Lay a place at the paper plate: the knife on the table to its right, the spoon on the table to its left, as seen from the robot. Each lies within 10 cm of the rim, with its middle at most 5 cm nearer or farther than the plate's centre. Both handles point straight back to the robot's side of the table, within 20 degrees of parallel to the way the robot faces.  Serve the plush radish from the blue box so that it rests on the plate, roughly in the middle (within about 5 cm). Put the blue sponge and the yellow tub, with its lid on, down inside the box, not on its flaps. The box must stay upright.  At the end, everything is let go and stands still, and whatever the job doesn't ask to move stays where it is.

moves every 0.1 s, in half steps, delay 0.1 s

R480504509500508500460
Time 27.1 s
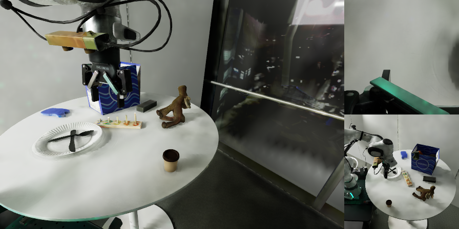C526 R456546355496600492408500539088e416452251

R458506515502516499460
R415514532504532498460
R381518545505544497467
R357524555506554494476
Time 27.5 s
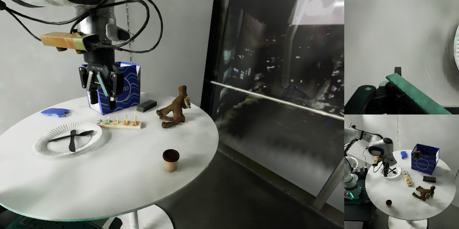C526 R450547357496600493412500547061e415452252

R345526557508560494485
R341528559508564494495
R341528559506566494500
R352528558506562494500
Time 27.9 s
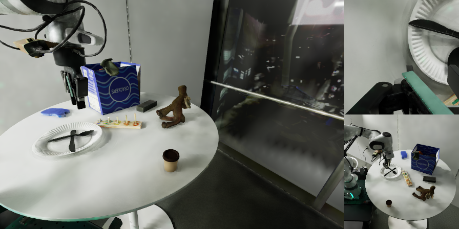C526 R426551366498600497429501570042e412452253

R359526559504560495500
R387518551504548498500
R409510546503540501500
R444504534501526502500
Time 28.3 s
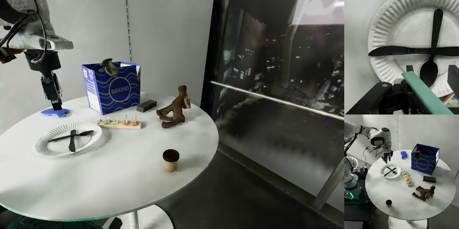C526 R406555372502600500450501587042e410452258

R468500526500516504500
R485496519500510504500
R492496515501506502500
R493494513
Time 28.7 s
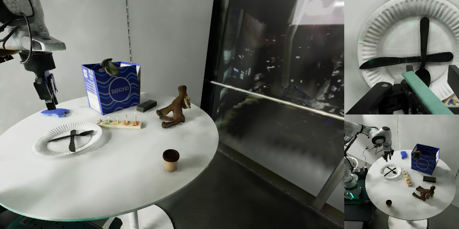C526 R402556374502600499456501590042e410451261

R493494513
R495496512
R498498508
R497500504
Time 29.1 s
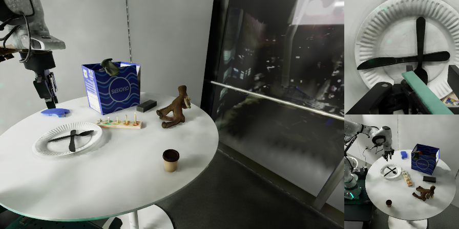C526 R401555375501600500458501591042e410451262

hold
hold
hold
hold
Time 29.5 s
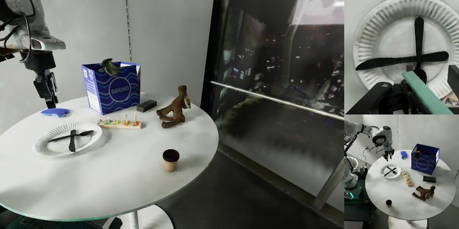C526 R401555375501600500458501591042e410451263

hold
R500526500
R500550500
R497598499500498500500
R497638495
R499656494
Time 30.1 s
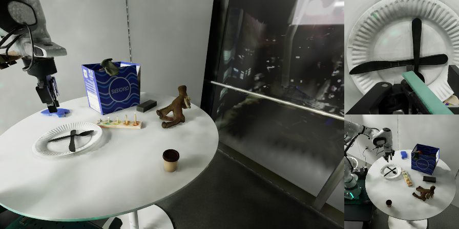C526 R400562377501600501458499591042e411451266

R502660492
R505630493
R506604494
R505564497
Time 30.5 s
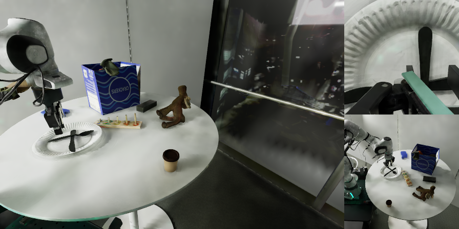C526 R399583376500600500458499591042e414450280

R505536497
R507518496
R507508496500496496500
R509506495500494496492
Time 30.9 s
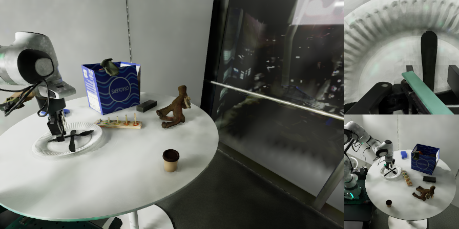C526 R399589376499600500459500591042e417450286

R509506495500496496492
R509506495500496496461
R509504495500496496467
R509504495500496496470
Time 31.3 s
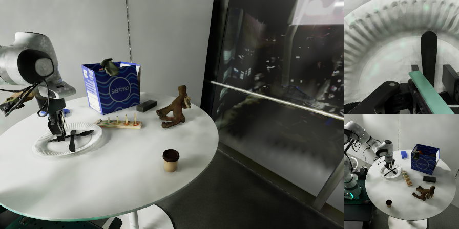C526 R399589376499600500458500591026e417450286

R507504496500496496480
R506502494501498497488
R504502495501498497488
R503472494500500500488
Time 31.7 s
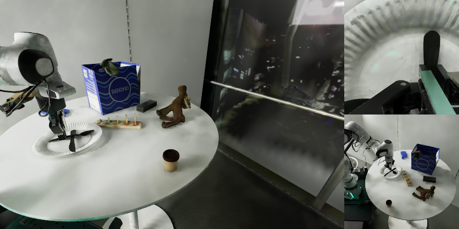C526 R400589376500600500457500590013e416450286

R502444495
R502420495
R499400494
R493416495
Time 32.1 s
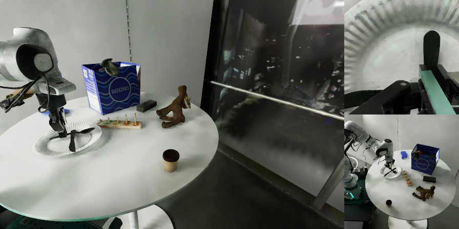C526 R401585377501600500458501591013e415450283

R489440492
R487466489
R487480489497496504490
R487484489497496506490
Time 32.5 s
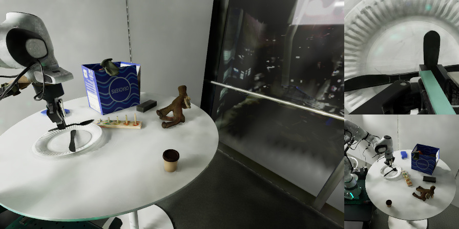C526 R401578377503600501458500591013e413450276

R489486492
R492488498
R496492500
R498496501
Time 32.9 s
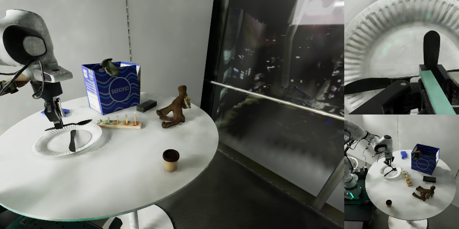C526 R400576376500600500457500590013e413450275

hold
hold
hold
R480502506500486500490
R460502510500472500490
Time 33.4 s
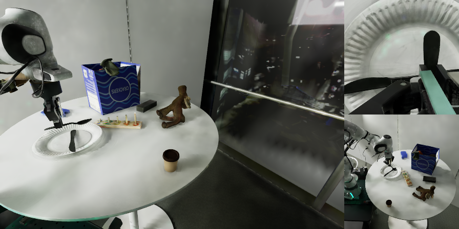C526 R400576376500600500456500590013e413450274

R421504522500444500490
R392508530499424498490
R369518540499406498490
R359528545499398498490
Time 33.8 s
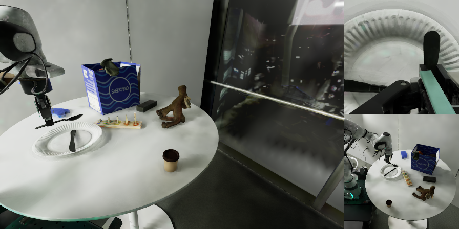C526 R389575377500600501433499574013e413450277

R384560541497416499490
R410590539496436502490
R447600533497462504490
R468598526497478504490
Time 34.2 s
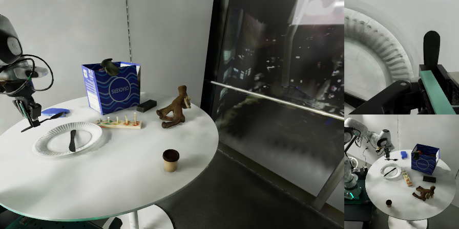C526 R374580381502600501409502541013e415451290

R479568520500490504490
R483540520
R485518519504500503518
R489508517505500502518
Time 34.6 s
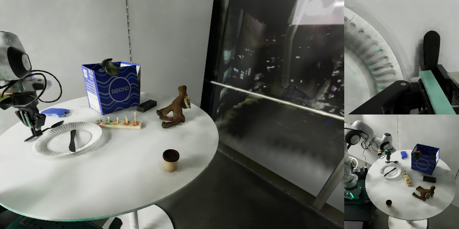C526 R372590382501600498406501534013e418454301

R490506515506500499517
R492508511506500499508
R491510509
R491508505
